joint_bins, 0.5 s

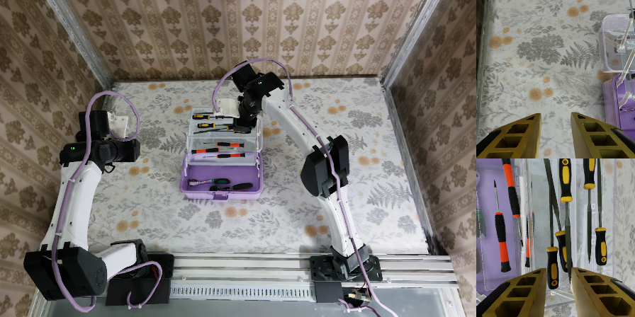R joints 32 128 130 -69 -10 -56, 414 9 175, 22 34 -91, 97 -2 22, 23. L joints 3 67 63 -51 4 7, 300 328 209, 57 0 -82, -2 -100 -1, 25. Camera -150 -38 954, 48 5 -87, 2 -100 -5

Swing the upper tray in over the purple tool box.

142 92 92 133 155 183 61 103 146 143 118 119 151 70
